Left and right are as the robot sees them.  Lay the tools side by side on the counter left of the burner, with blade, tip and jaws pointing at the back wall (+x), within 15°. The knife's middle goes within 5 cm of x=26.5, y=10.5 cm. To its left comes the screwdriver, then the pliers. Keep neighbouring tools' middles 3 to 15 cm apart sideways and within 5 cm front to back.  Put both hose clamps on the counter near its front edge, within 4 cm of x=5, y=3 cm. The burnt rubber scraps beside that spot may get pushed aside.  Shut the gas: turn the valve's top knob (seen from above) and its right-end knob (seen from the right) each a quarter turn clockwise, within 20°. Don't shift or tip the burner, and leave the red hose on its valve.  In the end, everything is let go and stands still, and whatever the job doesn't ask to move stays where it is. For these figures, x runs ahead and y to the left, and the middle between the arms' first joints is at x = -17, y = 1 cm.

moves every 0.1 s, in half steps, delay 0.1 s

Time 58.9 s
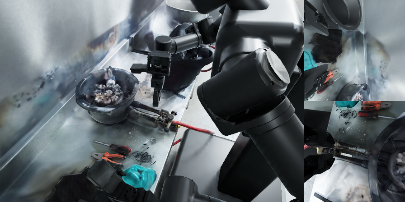C545 R511675413498600491521509597018e570608475 L454654306429558540548500588083e581603267

R513488425502510496490
R512492430506510498490e440474503
R513502427507508496490e434478492
R512508430506506498490
R513524435506508498490
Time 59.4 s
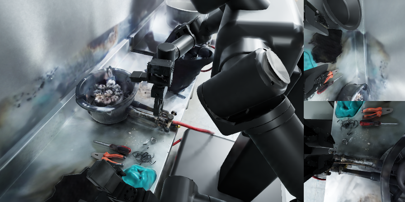C545 R513675396500600494530505595018e560607471 L454654306429558540548500588083e581603267

R514534439506508498490e457510460
R511546447507506499490e463510461
R507554458506506501490
R509564467504506499490
R510570474503506497490
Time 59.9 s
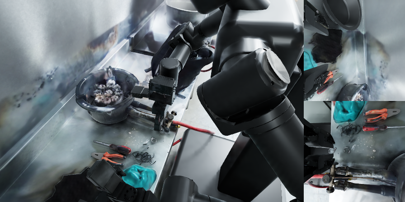C545 R514687382499600498537502593018e551611461 L454654306429558540548500588083e581603267

R510574481e483508473
R507570489e481500480
R503546500
R501536502503502500490
R500536497
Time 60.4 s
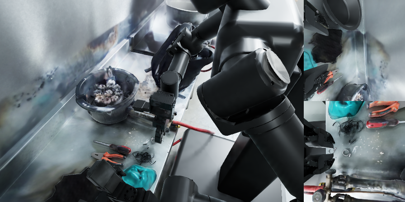C545 R515699380500600499538501592018e549613456 L454654306429558540548500588083e581603267

R506538498e488500489
R506532501e485496491
R499520506
R500516503
R500516500
